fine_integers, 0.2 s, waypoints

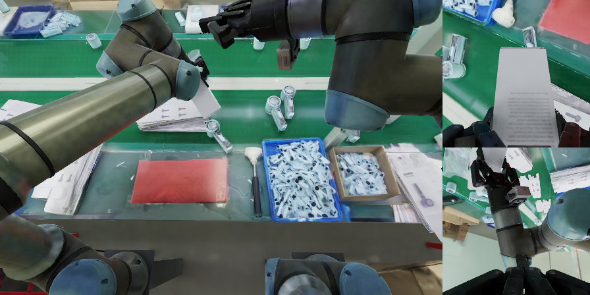R 457 31 525, 43 81 -40, -88 47 0, 0. L 576 91 225, 11 -33 -94, -42 84 -34, 68. Camera 72 -5 767, 46 2 -89, 1 -100 -1
45738,3060,52455,-10604,17605,6869,39,57645,9066,22500,-6930,29830,-5418,6800

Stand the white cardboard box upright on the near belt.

45738,3060,52437,-10605,17610,6880,3,57957,7872,22531,-6089,29280,-5025,2753
